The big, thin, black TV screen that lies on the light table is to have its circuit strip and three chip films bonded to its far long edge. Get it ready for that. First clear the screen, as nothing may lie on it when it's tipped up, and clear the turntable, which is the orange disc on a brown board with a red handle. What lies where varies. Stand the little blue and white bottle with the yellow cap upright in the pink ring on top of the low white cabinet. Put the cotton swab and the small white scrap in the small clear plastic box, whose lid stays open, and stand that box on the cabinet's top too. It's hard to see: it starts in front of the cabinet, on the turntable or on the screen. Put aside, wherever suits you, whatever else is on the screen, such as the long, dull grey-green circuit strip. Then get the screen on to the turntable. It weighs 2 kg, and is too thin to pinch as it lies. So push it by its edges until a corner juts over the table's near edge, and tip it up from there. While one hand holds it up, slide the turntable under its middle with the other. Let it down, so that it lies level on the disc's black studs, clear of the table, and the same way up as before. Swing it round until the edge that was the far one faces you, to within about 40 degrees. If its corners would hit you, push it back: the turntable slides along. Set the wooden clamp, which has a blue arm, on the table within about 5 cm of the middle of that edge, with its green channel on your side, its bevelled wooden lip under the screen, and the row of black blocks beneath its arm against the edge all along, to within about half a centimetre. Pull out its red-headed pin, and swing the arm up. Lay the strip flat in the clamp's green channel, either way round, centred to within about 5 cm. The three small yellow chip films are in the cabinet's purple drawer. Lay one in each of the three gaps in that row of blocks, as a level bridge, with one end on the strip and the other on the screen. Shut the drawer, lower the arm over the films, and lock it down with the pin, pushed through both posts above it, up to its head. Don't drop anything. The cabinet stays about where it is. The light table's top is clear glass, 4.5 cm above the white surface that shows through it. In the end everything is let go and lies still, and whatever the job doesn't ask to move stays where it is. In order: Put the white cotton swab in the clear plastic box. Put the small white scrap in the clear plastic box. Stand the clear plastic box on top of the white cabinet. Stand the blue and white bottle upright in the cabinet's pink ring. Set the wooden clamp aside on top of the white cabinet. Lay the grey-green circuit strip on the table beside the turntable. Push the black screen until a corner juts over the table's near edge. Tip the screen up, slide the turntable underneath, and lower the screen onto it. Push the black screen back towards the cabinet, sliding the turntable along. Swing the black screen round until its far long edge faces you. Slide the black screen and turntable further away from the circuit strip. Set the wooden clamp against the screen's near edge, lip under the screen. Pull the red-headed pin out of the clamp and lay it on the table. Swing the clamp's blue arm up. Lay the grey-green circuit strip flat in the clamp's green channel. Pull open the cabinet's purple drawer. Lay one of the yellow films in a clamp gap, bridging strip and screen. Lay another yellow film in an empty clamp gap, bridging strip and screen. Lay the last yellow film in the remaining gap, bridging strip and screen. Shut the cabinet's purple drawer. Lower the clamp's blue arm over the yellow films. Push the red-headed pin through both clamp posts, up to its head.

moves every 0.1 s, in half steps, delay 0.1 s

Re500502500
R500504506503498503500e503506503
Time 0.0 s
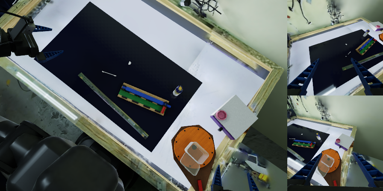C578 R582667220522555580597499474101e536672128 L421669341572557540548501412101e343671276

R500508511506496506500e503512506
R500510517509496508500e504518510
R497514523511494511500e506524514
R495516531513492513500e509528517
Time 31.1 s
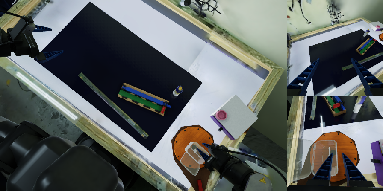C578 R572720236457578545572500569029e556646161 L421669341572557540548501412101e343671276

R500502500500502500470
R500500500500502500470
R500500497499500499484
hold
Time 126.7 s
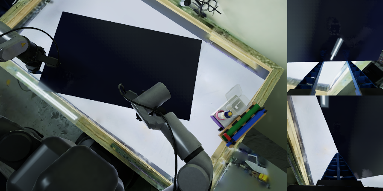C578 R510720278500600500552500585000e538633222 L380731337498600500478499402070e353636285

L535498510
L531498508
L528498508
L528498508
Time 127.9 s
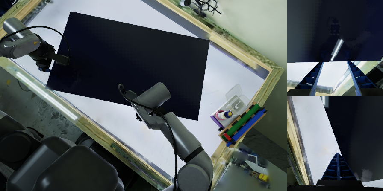C578 R510720278500600500552500585000e538633222 L390731340498600499478499402070e358637292

L517498506
L517496506
L511496503
L504496501
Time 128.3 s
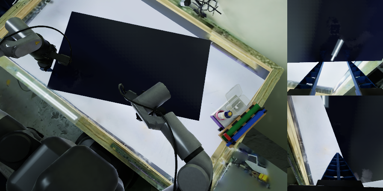C578 R510720278500600500552500585000e538633222 L392731341498600500478499402070e359637292

L497498500
L494498500
L492498497
L490500496
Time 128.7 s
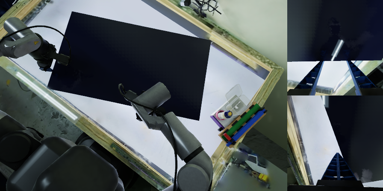C578 R510720278500600500552500585000e538633222 L392730341500600500478500402070e358637292

L493500499
L494500500
L496502499
L496502499
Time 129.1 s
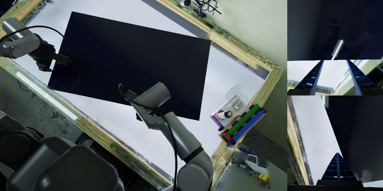C578 R510720278500600500552500585000e538633222 L391730340500600500478500402070e358637291

hold
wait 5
L503488503
L504476504
L510468510
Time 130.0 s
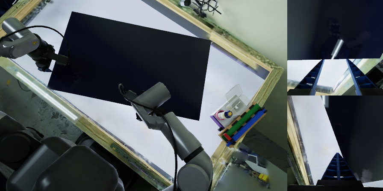C578 R510720278500600500552500585000e538633222 L390729340499600499478499402070e358637291

L510468510
L510468507
L510468507503502497500
L507476507
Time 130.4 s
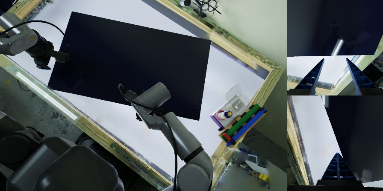C578 R510720278500600500552500585000e538633222 L392723341499600500478500402070e358636291

R500506497 L514488511501502499460
R500514494 L523494517501502499460
R501518493 L528496520501504499460
R501520493 L527496521503504500463
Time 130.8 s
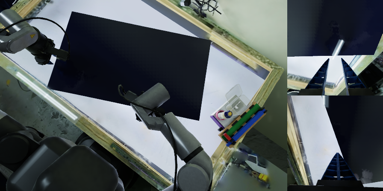C578 R510721277500600500552500586000e539633222 L394722343500600501477501403032e359636292

R501520493 L527496521503504500475
R503520492 L527496521501504499493
R503518492 L527498521503502497500
R503516492 L524498518
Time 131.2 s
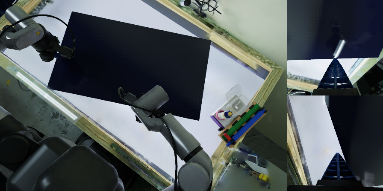C578 R510725276500600500552500586000e539635222 L399722347500600502475502403000e363637296

R504514496 L523496517503502500500
R506512500 L526496520503504500500
R506510500 L527496521
R504510501 L526496520501502499500
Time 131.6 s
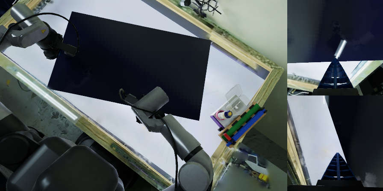C578 R510727275500600500552500585000e540636222 L404722350500600503473503404000e366637298

R504510501 L527496518503504497500
R506512500 L528496520
R506512500 L527498521503504500500
R506510500 L524498518
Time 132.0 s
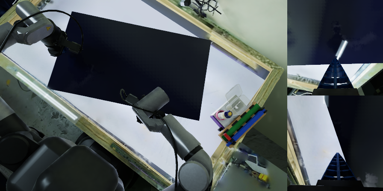C578 R511729275500600500552500585000e540636223 L408721354501600505472505404000e370638301

R508506503 L524496518503504500500
R513504504 L527496518
R513502504 L528496520503504497500
R514502503 L527496521503506497500
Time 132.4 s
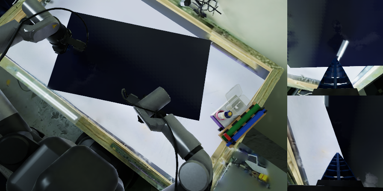C578 R512730276500600500552500586000e540637223 L413722358501600506470506405000e375638304

R517502503 L527496521e530492510
R517502503 L527498518503504500500e533490510
R516502501 L524496518
R514502503 L523498517
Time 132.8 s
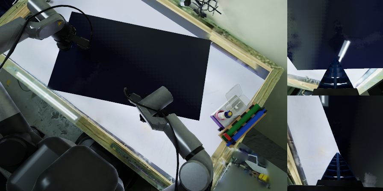C578 R514730277500600500552500586000e541638222 L418721361501600508468508406000e380638306

R516500504 L523498517501504499500
R516500504 L523498517
R516502504 L527498518503504500500
R516502504 L527498518
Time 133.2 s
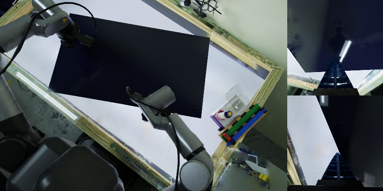C578 R517730278500600500552500586000e541638222 L422721365502600509466509406000e385638308

R516502504 L527498518501504499500
R516502504 L527498518
R516500504 L527500518503502500500
R514500503 L524500515503504500500
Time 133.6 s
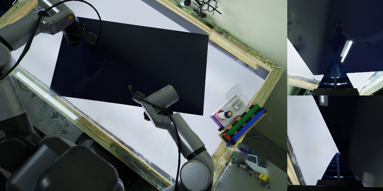C578 R519730279500600500552500586000e541639222 L427721369502599510464510407000e390640310

R521502507 L514498508
R528502511 L506498503
R530502515 Le506488497
R526502511 Le506488497
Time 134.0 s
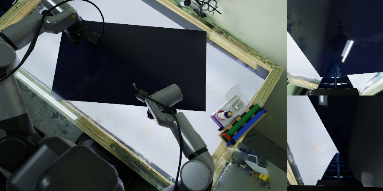C578 R523730281500600500552500586000e542640222 L429721370502599511463511408000e393640310

R524502513 L500496503
R526502514
R526500517
R523500517
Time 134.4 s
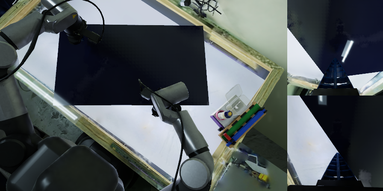C578 R528730283500600500552500586000e541641223 L429721370502599511463511408000e394639310

R523502517
R516502510
R514502511
R518500515503502500500
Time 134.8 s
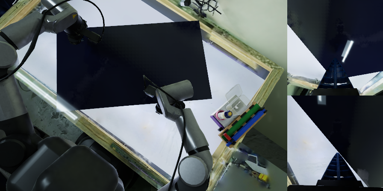C578 R532730286500600500552500585000e541643224 L429721370502599511463511408000e394639310

R523500520
R524500521
R521502521503500500500
R521502518504500499500e492500509
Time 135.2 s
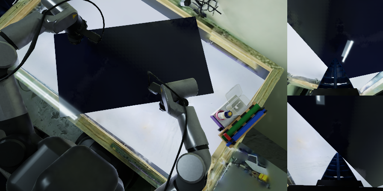C578 R537730290501600502552498585000e540644226 L429721370502599511463511408000e394639310

R520502517e492500509
R520500520506502497500 Le506490497
R520500523510502496500 Le506488497
R521500524511500494500
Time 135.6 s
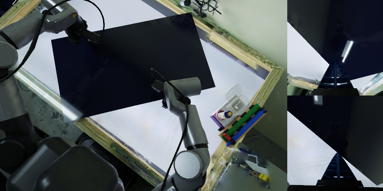C578 R541730294502600505552494585000e539644227 L430721370502599511463511408000e394638310

R520500523511500494500
R521502521510500496500
R521502521510502496500
R517502517510502496500
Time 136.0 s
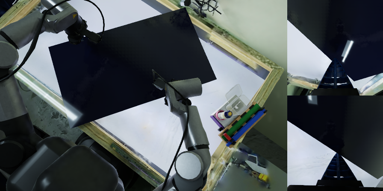C578 R545730299506599513552486584000e539644226 L429721370502599511463511408000e395638310

R517500517510500496500
R520500520510500496500
R520502523511502494500
R519502524511502494500e508514494
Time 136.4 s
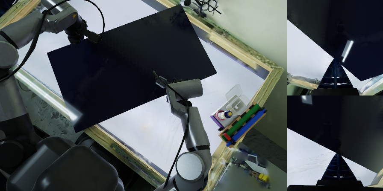C578 R548730303510597521551477583000e540645226 L429721370502599511463511408000e395638310

R518502521511500494500e510516493
R513502518510502499500
R513502521511500497500
R514500525513500496500
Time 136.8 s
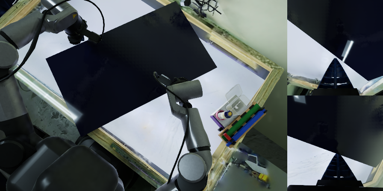C578 R551730308513595528550469581000e541647225 L429721370502599511463511408000e395638310

R514500525513500496500
R516502524511502494500
R513502515507502496500
R509504514507500496500
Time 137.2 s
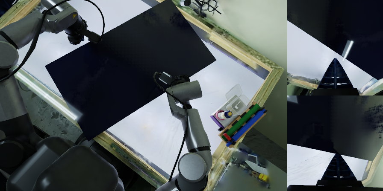C578 R554729313517592536549460578000e542647225 L429721370502599511463511408000e395638310

R511502523511500494500
R510502527513500496500
R506504514507500499500
R506504514506500497500
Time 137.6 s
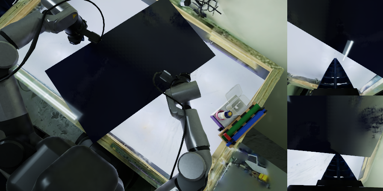C578 R556729318520588543547453574000e542648225 L429721370502599511463511408000e395637310

R510502521510500496500 Le506490497
R509502523511500494500e504518499 Le506490497
R504502513506500497500e504516499
R499498499
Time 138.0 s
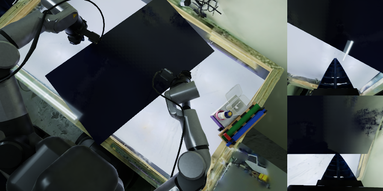C578 R558729322523584548545447571000e542650225 L429721370502599511463511408000e396636309

R501488496
R504482496
R504480499
R504482499
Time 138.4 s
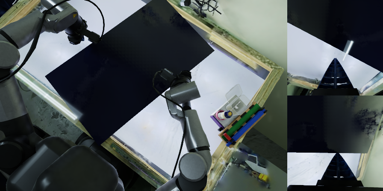C578 R558727321522585548546447572000e542649224 L429721370502599511463511408000e396636309

R504484499
R504486499
R503486497
R503486497
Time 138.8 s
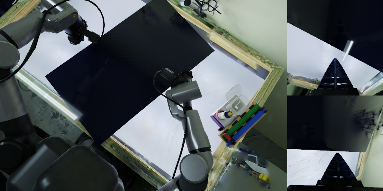C578 R558725321522585548546447572000e543648224 L429721370502599511463511408000e396636309

R504488499
R504488499
R504488499
R504486499
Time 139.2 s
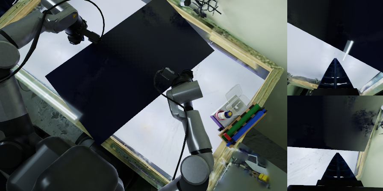C578 R558723320522585548546447572000e543647223 L429721370502599511463511408000e396636309

R503488497
R503488497
R503488497
R504488499
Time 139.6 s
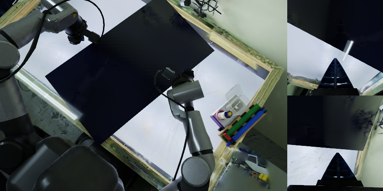C578 R558721320522585548546447572000e543646223 L429721370502599511463511408000e396636309

R503490500
R503494500
R503496500
R504498499
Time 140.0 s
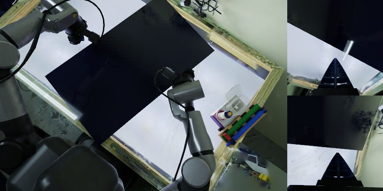C578 R558720320522585548546447572000e543645222 L429721370502599511463511408000e396636309

R504498499
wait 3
L500512497
L501524493497500500500
L499530490
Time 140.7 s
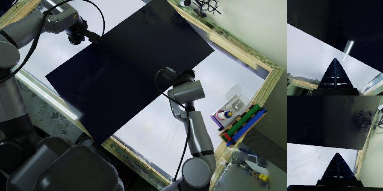C578 R559719320522585548546447571000e543645222 L430722370502599511462511408000e396637310

L500530492496498501500
L499520493
L494520492497500500500
L494524489497502500500
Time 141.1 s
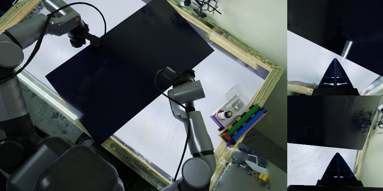C578 R559719320522585548546447571000e543645222 L430727368502600508462509408000e397639310

L493522487
L491510483493504501500
L487502476492506503500
L490500473492506503500
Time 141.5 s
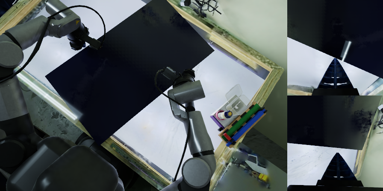C578 R559719320522585548546447571000e543645222 L428730365501600505460505409000e396639310

L496500482493504501500
L496500482496504501500
L493500476497506500500
L493500470497508500500
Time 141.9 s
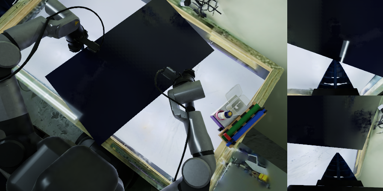C578 R559719320522585548546447571000e543645222 L427730361500600501456501410000e394639310

L494500480
L494500480500504500500
L494500475500504500500
L494500469500506500500
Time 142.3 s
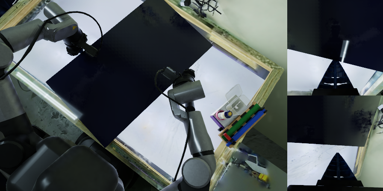C578 R559719320522585548546447571000e543645222 L426730356500600500452500412000e390637309

L496500473
L497498475500506500500
L496498473500506500500
L497500472500506500500
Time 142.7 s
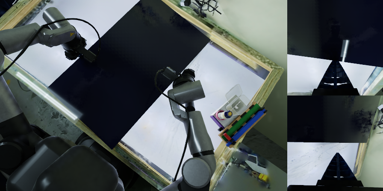C578 R559719320522585548546447571000e543645222 L425730351500600500447500415000e385635307

L498500470500506500500
L497500472500506500500
L498500470499506499500
L498500470500506500500
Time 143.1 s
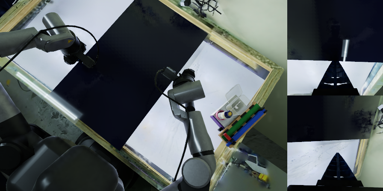C578 R559719320522585548546447571000e543645222 L424730345500600500443500418000e381634305

L500500469500506500500
L501500470500506500500
L503500472500506500500
L503500472500506500500
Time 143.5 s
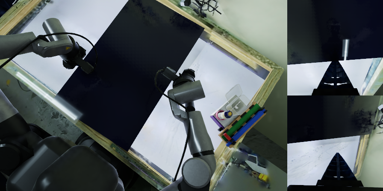C578 R559719320522585548546447571000e543645222 L424730339500600500438500421000e378633303

L503500475499506499500
L503500475499506499500
L504498473501506499500
L507498470501506499500
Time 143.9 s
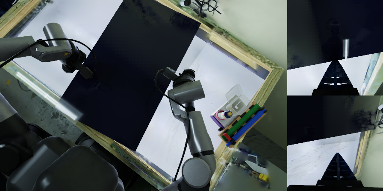C578 R559719320522585548546447571000e543645222 L424730334500600500434500425000e376633302

L507500470500506500500
L508500472500506500500
L508498472500508500500
L508498472501508499500
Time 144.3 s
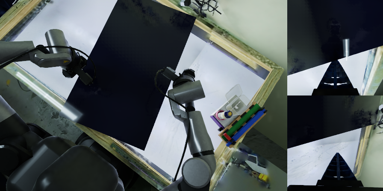C578 R559719320522585548546447571000e543645222 L425730327500600500430499428000e374632301

L506498480
L508498480500504500500
L511498477500506500500
L511498472500506500500
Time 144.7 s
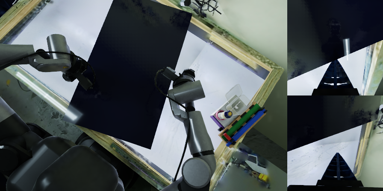C578 R559719320522585548546447571000e543645222 L426730323499600500427499432000e373632301

L513498473501506499500
L513498473501508499500
L513498473500508497500
L513498473500506497500
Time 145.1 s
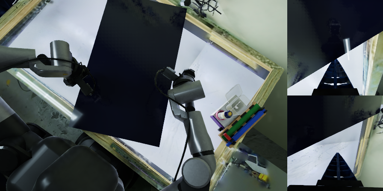C578 R559719320522585548546447571000e543645222 L428730317500600500423499436000e374632300

L510498482
L513498482500504500500
L515498479500508500500
L517498474501508499500
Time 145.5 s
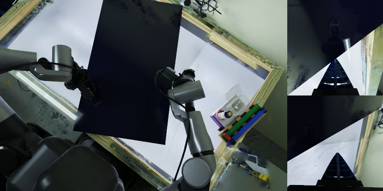C578 R559719320522585548546447571000e543645222 L430730312500600499421499439000e374631301

L518498476501506499500
L517498474500508500500
L517498474501508499500
L517498474501506499500
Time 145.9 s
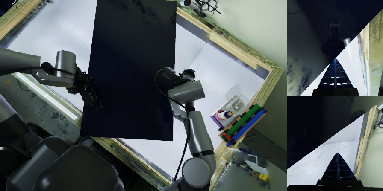C578 R559719320522585548546447571000e543645222 L433730307500600500417499444000e377630301

L513498482
L515498484500506500500
L518498482500508500500
L521498476501508499500
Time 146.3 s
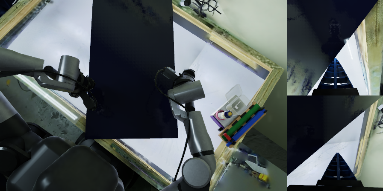C578 R559719320522585548546447571000e543645222 L435730303499600500415499448000e379630302

L521498476501506499500
L521498476501506499500
L523498477501506499500
L521498479500508500500
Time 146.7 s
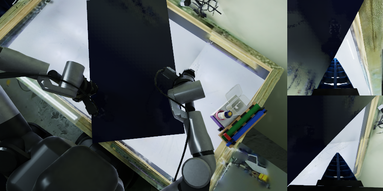C578 R559719320522585548546447571000e543645222 L439730298500600500412500452000e384628303

L515500484499506499500
L517500483500504497500
L521498482501506499500
L525498480500508500500
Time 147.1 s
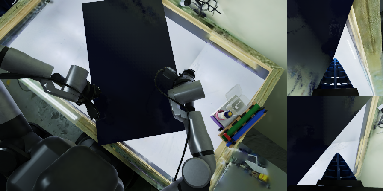C578 R559719320522585548546447571000e543645222 L442730294500600500410500456000e388627304

L525498480500508500500
L524498481501506499500
L524498481501506499500
L525498480501508499500
